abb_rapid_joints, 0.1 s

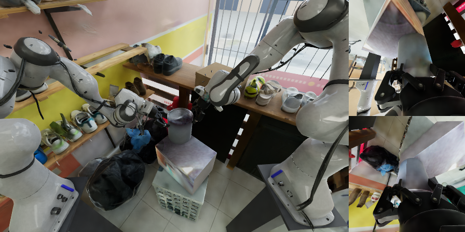R joints -16 47 40 -132 -21 177 -60, 439 -135 -40, -2 45 -89, -100 -3 1, 88. L joints 16 69 -47 -124 19 191 65, 430 14 -46, 2 -73 -68, 100 2 1, 88. Camera -235 0 624, 73 -3 -69, -6 -100 -2
T_ROB_R: MoveAbsJ [-16.2,46.9,40.0,-132.4,-20.6,176.6,-60.0], vmax, fine, tool0;
T_ROB_R: g_MoveTo 88.2;
T_ROB_L: MoveAbsJ [16.0,69.1,-47.4,-124.4,19.3,190.7,65.3], vmax, fine, tool0;
T_ROB_L: g_MoveTo 88.2;

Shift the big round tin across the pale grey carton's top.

T_ROB_R: MoveAbsJ [-15.7,46.8,37.3,-135.2,-23.4,184.6,-62.0], vmax, fine, tool0;
T_ROB_R: g_MoveTo 88.5;
T_ROB_L: MoveAbsJ [18.5,71.1,-47.2,-127.4,19.7,197.3,65.3], vmax, fine, tool0;
T_ROB_L: g_MoveTo 88.6;
